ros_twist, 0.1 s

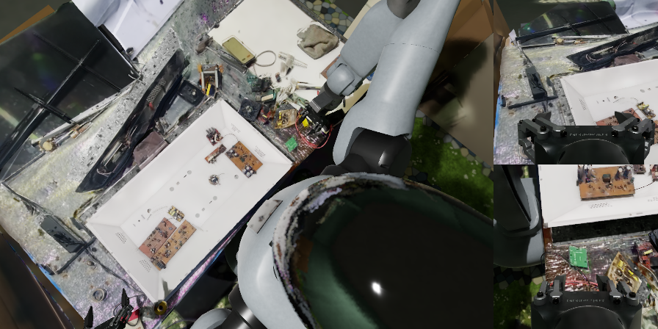R 157 -386 111, 6 26 -96, 97 -22 0, 50. L 292 459 223, 74 -31 -60, -38 -93 1, 102. Camera 101 35 1076, 14 -17 -97, -78 -63 0

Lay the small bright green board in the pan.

right_twist: {linear: {x: 0.018, y: 0.086, z: -0.060}, angular: {x: 0.02, y: -0.02, z: 0.19}}
right_gripper: {position: 0.051}
left_twist: {linear: {x: 0.000, y: 0.000, z: 0.000}, angular: {x: 0.00, y: 0.00, z: 0.00}}
left_gripper: {position: 0.102}
